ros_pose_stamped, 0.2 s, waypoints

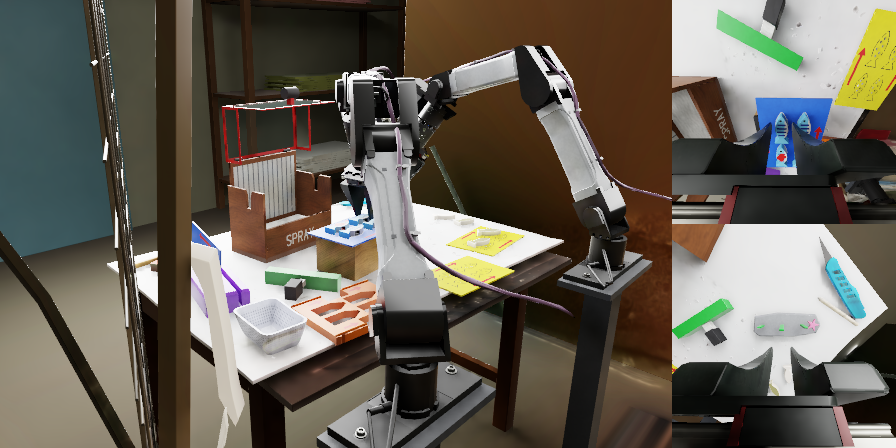R 499 -298 109, 44 37 -82, 64 -76 1, 28. L 374 -23 108, 3 -34 -94, -100 -7 -1, 32. Camera -345 777 427, 68 -67 -31, -71 -71 -1
right_pose: {position: {x: 0.4988, y: -0.2983, z: 0.1095}, orientation: {x: -0.895, y: -0.328, z: -0.285, w: 0.101}}
right_gripper: {position: 0.0278}
left_pose: {position: {x: 0.3739, y: -0.0234, z: 0.1082}, orientation: {x: 0.720, y: -0.673, z: 0.127, w: 0.114}}
left_gripper: {position: 0.0316}

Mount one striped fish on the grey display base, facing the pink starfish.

right_pose: {position: {x: 0.4987, y: -0.2980, z: 0.1098}, orientation: {x: -0.895, y: -0.328, z: -0.285, w: 0.101}}
right_gripper: {position: 0.0279}
left_pose: {position: {x: 0.3742, y: -0.0245, z: 0.1090}, orientation: {x: 0.719, y: -0.673, z: 0.130, w: 0.112}}
left_gripper: {position: 0.0111}
